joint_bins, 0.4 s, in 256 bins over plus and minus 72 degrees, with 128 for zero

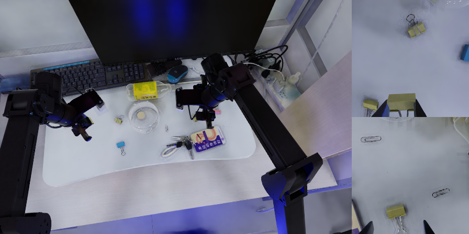R joints 17 132 133 -75 -18 -68, 465 -109 139, 13 36 -92, 99 -7 11, 46. L joints -5 122 123 -77 12 54, 459 240 156, 20 -23 -95, -86 -51 -5, 24. Camera 151 -3 814, 40 -5 -92, -13 -99 0

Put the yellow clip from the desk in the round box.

124 132 132 121 127 111 133 117 128 129 133 124 103 51
